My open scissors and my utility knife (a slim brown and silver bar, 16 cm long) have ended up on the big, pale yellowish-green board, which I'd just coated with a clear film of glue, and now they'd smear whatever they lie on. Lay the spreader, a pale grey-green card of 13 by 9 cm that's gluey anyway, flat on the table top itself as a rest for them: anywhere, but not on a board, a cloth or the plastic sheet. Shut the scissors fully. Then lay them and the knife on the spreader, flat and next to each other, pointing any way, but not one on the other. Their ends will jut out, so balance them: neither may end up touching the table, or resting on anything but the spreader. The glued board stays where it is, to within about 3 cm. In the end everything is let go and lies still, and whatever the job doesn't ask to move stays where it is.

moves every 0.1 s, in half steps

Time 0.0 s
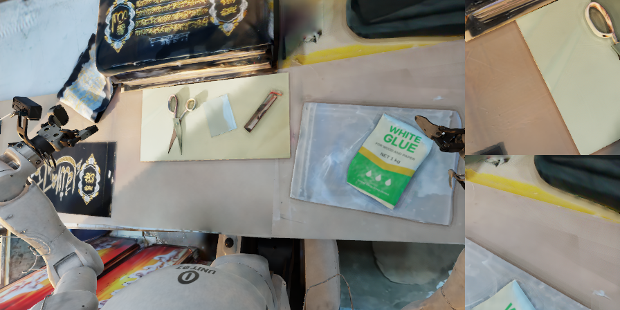C571 R561646287467527591594498535121e546661168 L342644299537559571589498455120e335648190

L512508501500508504480
L524514502501518510480
L538524505501528514487e467468488
L546530505501532516500e457456489
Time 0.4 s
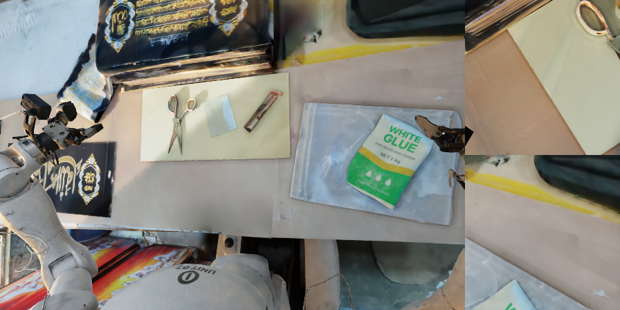C571 R561646287467527591594498535121e546661168 L348645300542560567582506443101e332645190

L546540501499534520500
L548540501499534520500
L548534503501534518500e473462514
L548532505501534518500e471458516
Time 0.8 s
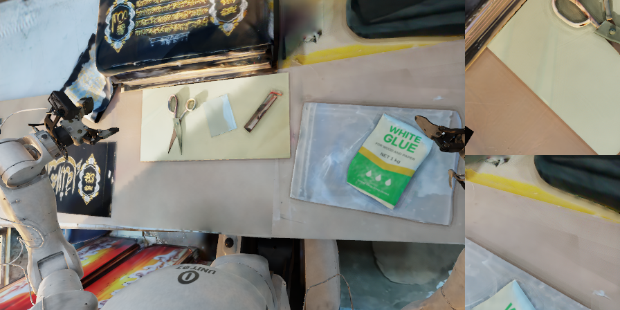C571 R561646287467527591594498535121e546661168 L357651301549565558566516427101e327640191

L542538501499534520500
L546536503501534518500
L548532505501534518500
L552530505501536518500e460416529
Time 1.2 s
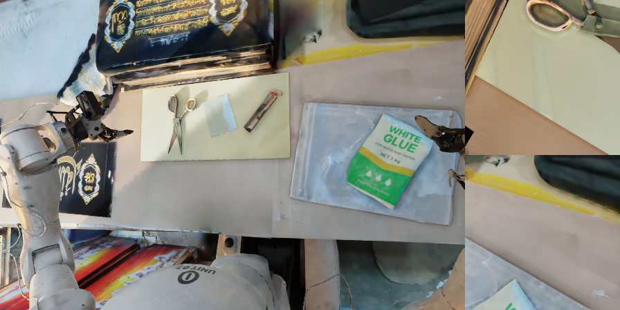C571 R561646287467527591594498535121e546661168 L368658302553572545541525412101e325633198

L544534503501534520500e456390533
L536538498499534522500
L538538501501534522500
L538532503501534522500
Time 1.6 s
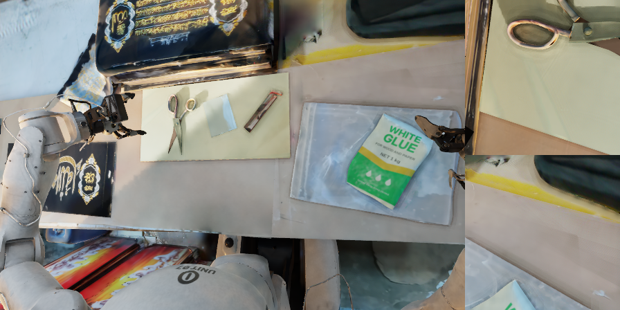C571 R561646287467527591594498535121e546661168 L377665302552579533514530406101e320615207

L542530503501534520500
L540530505503534520500
L544530505503534520500
L544528505501534520500
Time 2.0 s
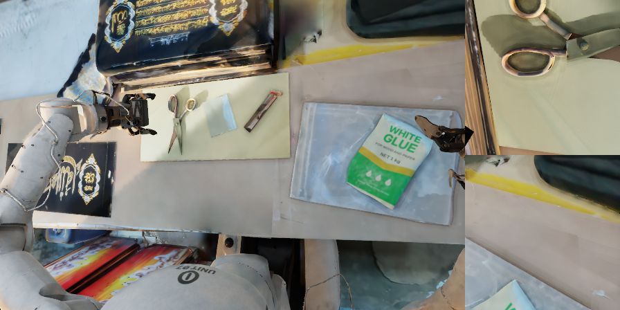C571 R561646287467527591594498535121e546661168 L386671303548585522486532406101e324605218

L544528505501536520500e540454563
L540528507503534520500
L542530505503534520500
L544532503501534520500
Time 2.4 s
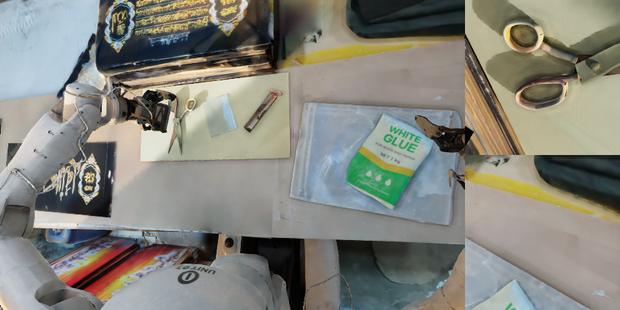C571 R561646287467527591594498535121e546661168 L395677304540591512459530414101e332599230

L544532503501534520500
L542532505501534520500
L542532505501534520500
L542532505501534520500e571472549
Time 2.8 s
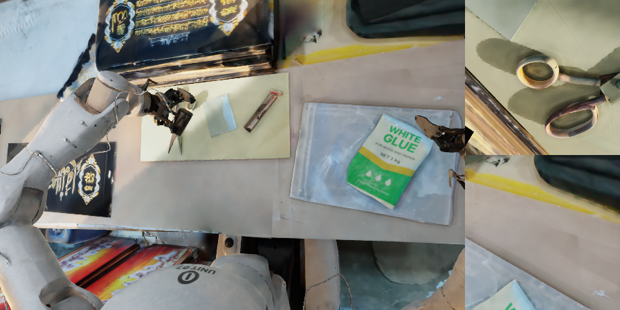C571 R561646287467527591594498535121e546661168 L405683305530595505435524428101e345596240

L542532503503534518500e577466545
L536530506505534520500
L538530507503534522500
L542530507503534520500
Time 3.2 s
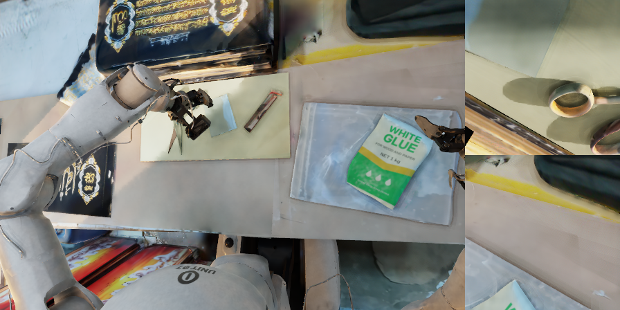C571 R561646287467527591594498535121e546661168 L414689305517598501416515447101e360592248

L538528507503530518500e588486526
L528524506501524516500e581486517
L520518507501520514500
L508512507501512508500
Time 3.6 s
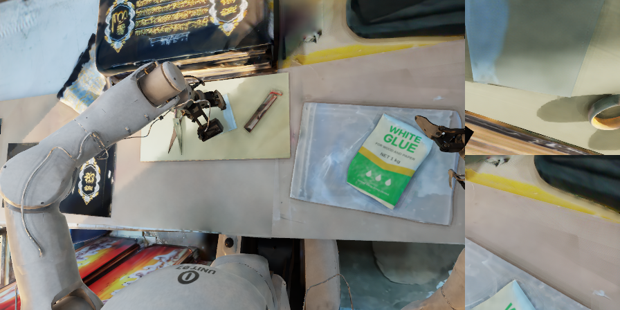C571 R561646287467527591594498535121e546661168 L421693306509600500408508462101e375591251

L508512503502510506500
L508512503501510508500
L512512499499510508500e542494503
L508510501500510506500e538492501
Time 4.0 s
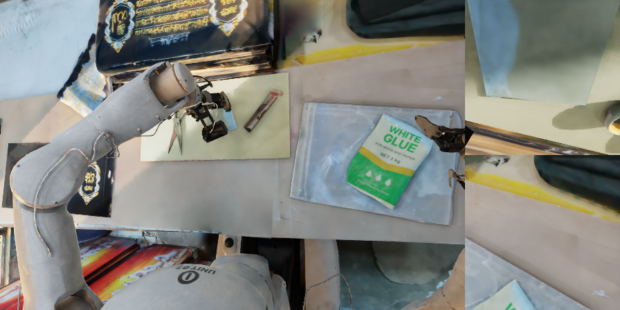C571 R561646287467527591594498535121e546661168 L423695306505600499405504468101e381591252

L504508504501510508500
L504508504502508506500
L508508503502508506500
L502508502502506504500
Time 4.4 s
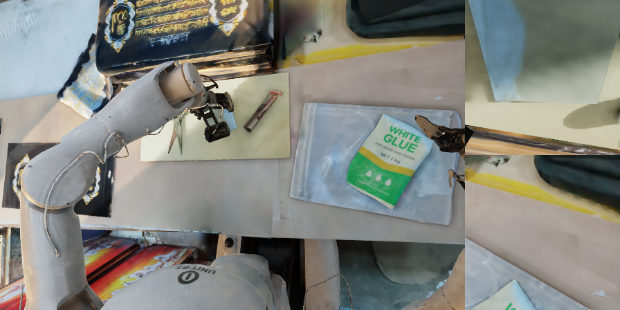C571 R561646287467527591594498535121e546661168 L425696307501600500403501474101e385591252

L500504500
L496504500e510494499
L496502500e510494499
L494500502
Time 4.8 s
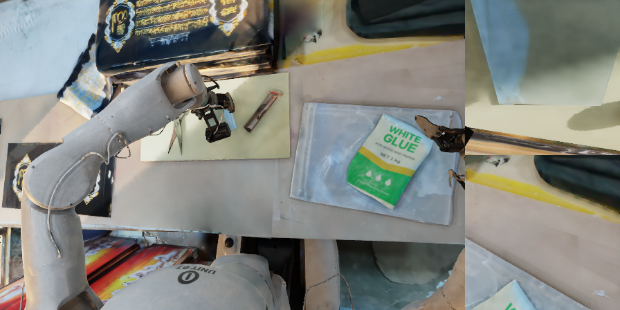C571 R561646287467527591594498535121e546661168 L425696307501600500403501475101e387590252

L496500502
hold
hold
hold
hold
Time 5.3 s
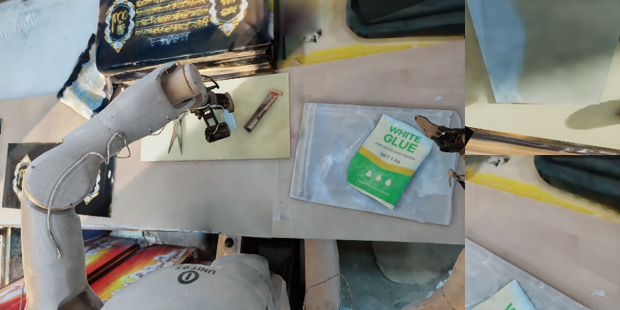C571 R561646287467527591594498535121e546661168 L425696307500600500403501475101e387590252

hold
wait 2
L500506498
L500510496
L498514494
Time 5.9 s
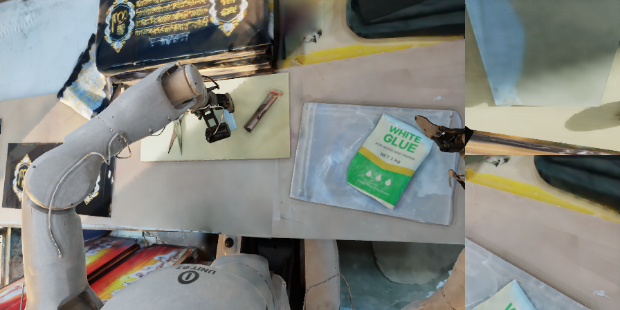C571 R561646287467527591594498535121e546661168 L425697307500600501403501475101e387591252

L501514492
L501514492
L501514492
L501514492
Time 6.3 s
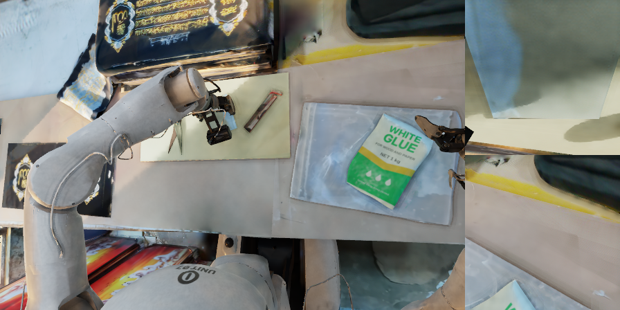C571 R561646287467527591594498535121e546661168 L425700306500600501403500475101e387592252

L501514492e510500499
L500512494e512498499
L496510498
L498510498
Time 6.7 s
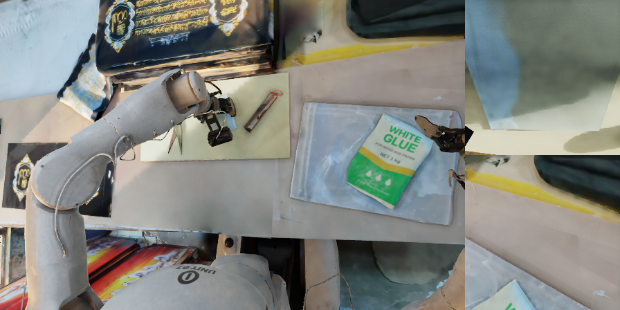C571 R561646287467527591594498535121e546661168 L425702305501600500403501475101e388592252

L500512498
L500512500
L500512502
L498512500
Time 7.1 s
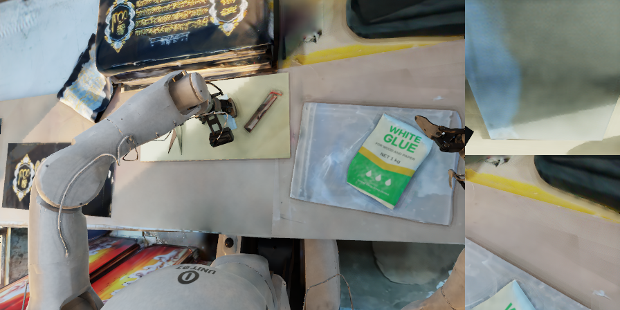C571 R561646287467527591594498535121e546661168 L425704305501600500403501475101e389593252

L498512500
L500500500
L500500500
hold
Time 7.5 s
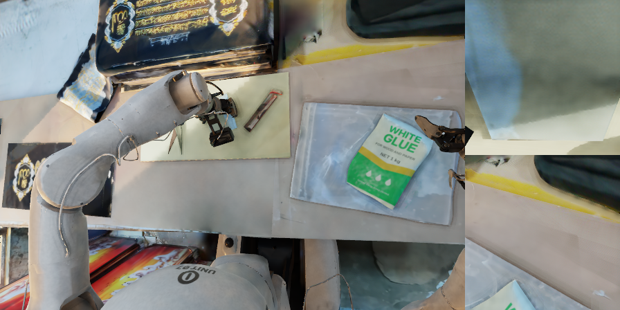C571 R561646287467527591594498535121e546661168 L425704305501600500403501475101e389593252

hold
L498500500
L498496500
hold
hold
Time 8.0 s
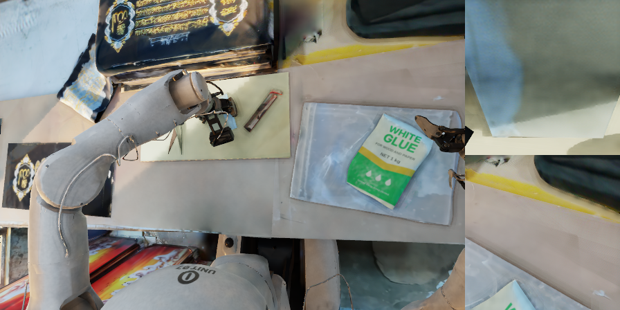C571 R561646287467527591594498535121e546661168 L425703305501600501403501475101e389593252

hold
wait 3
L500500500500500498495
L500500500500500498495
L502500502500500500492
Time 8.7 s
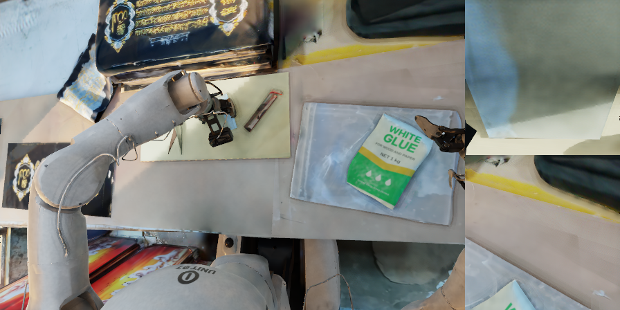C571 R561646287467527591594498535121e546661168 L425703305501600500403501475096e388593252

L504500500500500500492
L502500500500500500492
L500502500500500500492
L500502498500500500492
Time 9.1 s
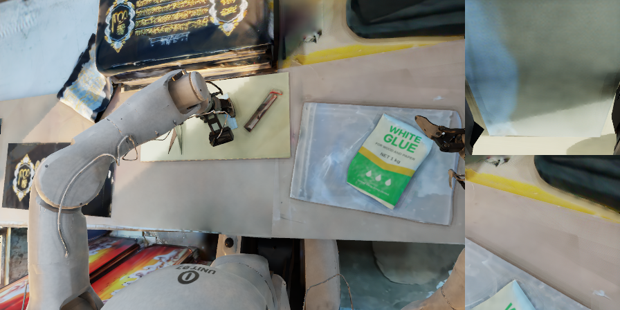C571 R561646287467527591594498535121e546661168 L425703305501600501403501475086e389593252

L500502498500500500492
L498502498500500500492
L498502498500500500495
L498502498498498500495
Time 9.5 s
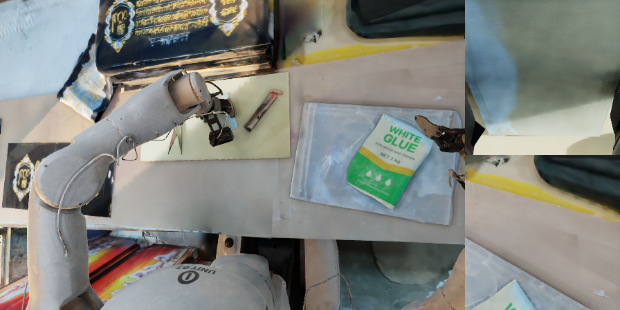C571 R561646287467527591594498535121e546661168 L425703305501600501403501475085e388593252

L500502498498498500506
hold
hold
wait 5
L500492496
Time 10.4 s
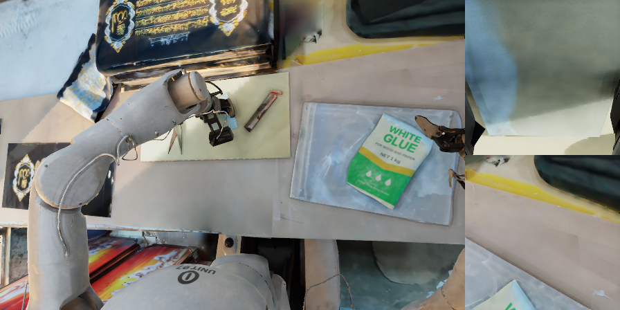C571 R561646287467527591594498535121e546661168 L425703305501600500403501474085e388593252

L500480494
L496466474500494500500
L493458453502486498500
L492466435500484498500
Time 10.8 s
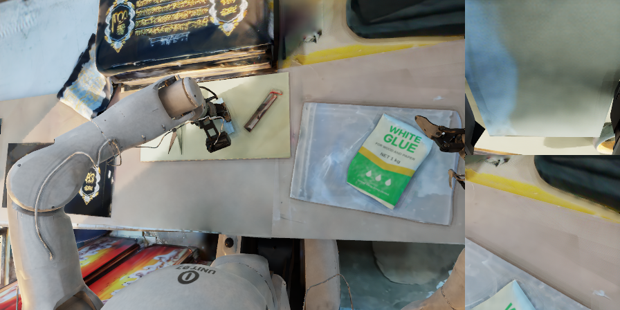C571 R561646287467527591594498535121e546661168 L423698300500600501405500469085e383586252

L493476427498482498500e459450487
L496482434498484498500e473456488
L484488437500484500500
L478496432500478502500
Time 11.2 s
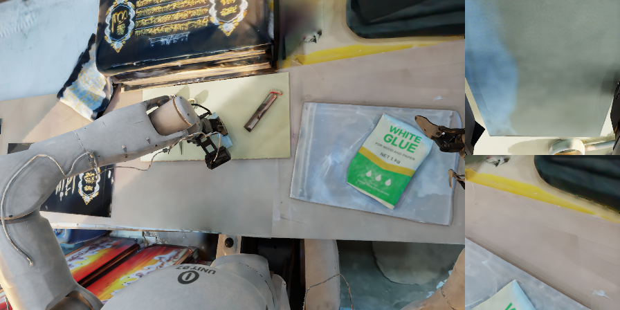C571 R561646287467527591594498535121e546661168 L421695287501600501410501456085e375579249

L485498425498478500500e477468486
L497494452500488498500e501468490
L483498457502488502500
L482500441500480502500
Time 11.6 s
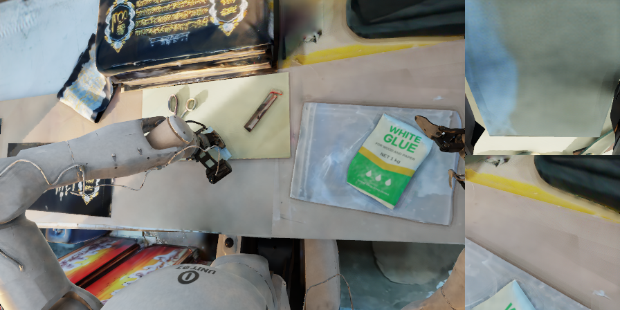C571 R561646287467527591594498535121e546661168 L419694273501600501418501443085e371573247

L481500425498478500500
L485498453500488500500
L485500453500486502500
L484500443500478500500
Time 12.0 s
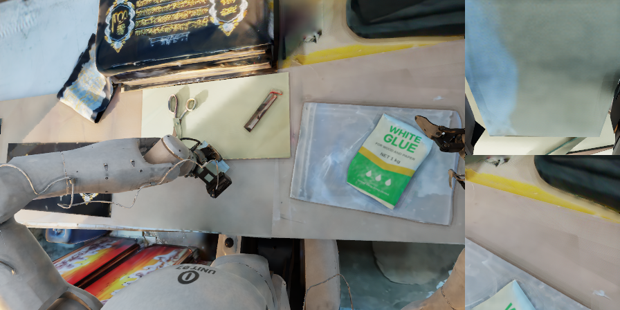C571 R561646287467527591594498535121e546661168 L417694264501600501425501434085e368571245

L479502426498478500500
L485500453498486502500
L485506453498488502500
L485510449502484500500e476512498
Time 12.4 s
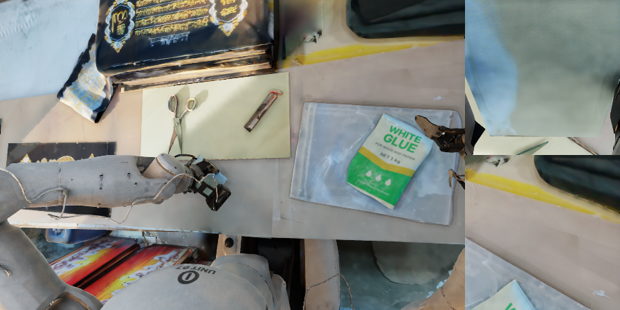C571 R561646287467527591594498535121e546661168 L413695251500600501435501424085e365570244

L482514439498484500500e474518498
L493508457498490500500
L496510470500492500500
L496514476500492500500
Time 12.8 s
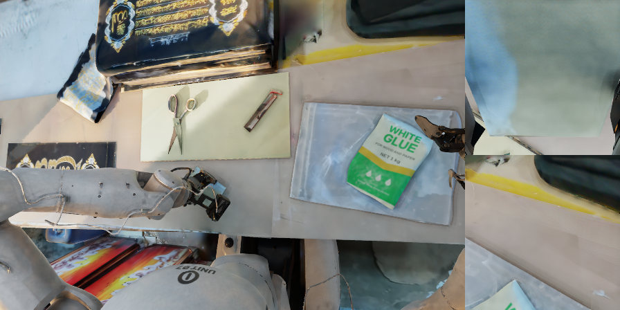C571 R561646287467527591594498535121e546661168 L412697243500600501441501419085e362572244

L494516474498494500500
L491514479
L491510481498496502500
L493508487
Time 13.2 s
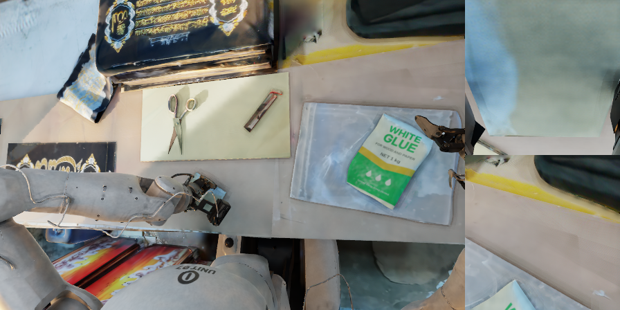C571 R561646287467527591594498535121e546661168 L411699240500600500443501418085e362574245

L495508488500496500500e492514501
L495510488e492514501
L497508486500496500500
L499506492
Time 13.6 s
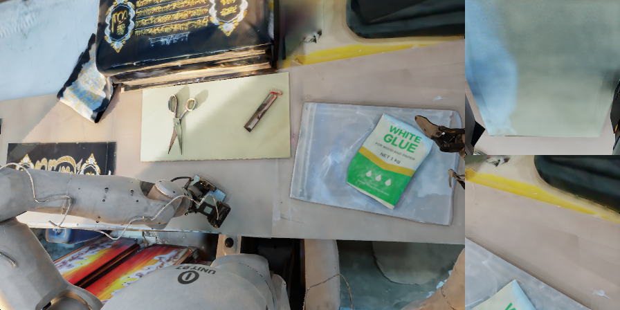C571 R561646287467527591594498535121e546661168 L410701237500600501445501417085e361576245

L498502496
hold
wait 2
L500506500
L500512498500498500500
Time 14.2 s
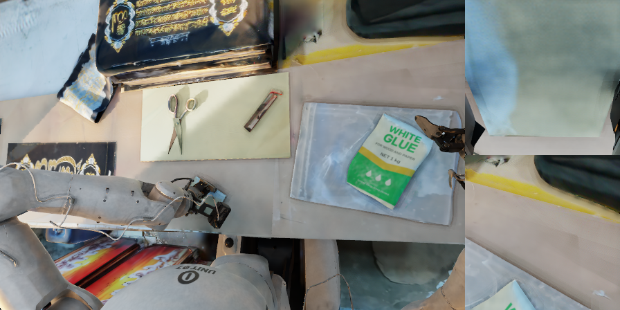C571 R561646287467527591594498535121e546661168 L410701237500600501445501416085e361577245

L500512500
L498510502
L500512504
L498512502
